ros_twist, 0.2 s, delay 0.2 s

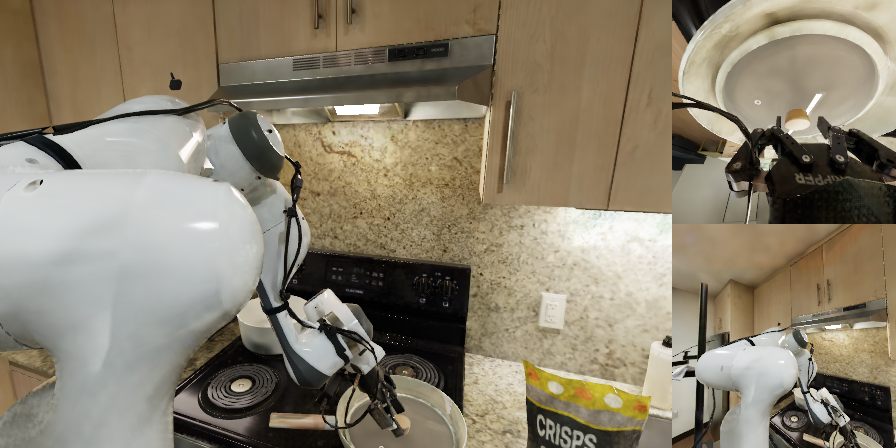R 562 -42 37, 17 -55 -82, 95 31 -1, 66. Camera -89 -262 640, 84 50 -21, 51 -86 0

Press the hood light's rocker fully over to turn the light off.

twist: {linear: {x: -0.009, y: 0.017, z: 0.238}, angular: {x: 0.00, y: 0.00, z: 0.00}}
gripper: {position: 0.066}
